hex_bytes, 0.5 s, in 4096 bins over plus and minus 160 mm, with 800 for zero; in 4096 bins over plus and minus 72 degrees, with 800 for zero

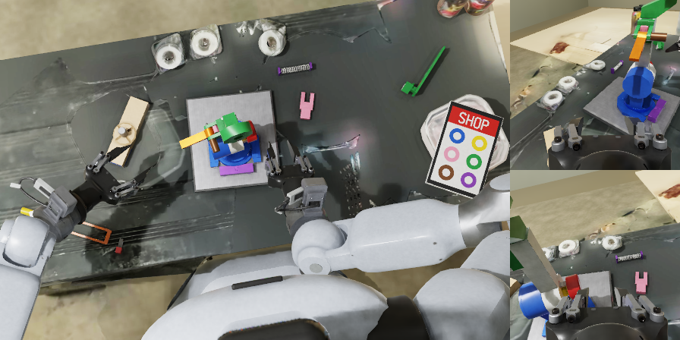R 51 1338 271, -19 62 76, 98 17 11, 39. L -241 1337 243, 59 53 62, 71 4 -71, 62. Camera 1500, 0 99 16, 100 0 0

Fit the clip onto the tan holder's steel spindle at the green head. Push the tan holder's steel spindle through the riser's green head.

6639D99FA7358767EC8D752770181C8F086B7654FC
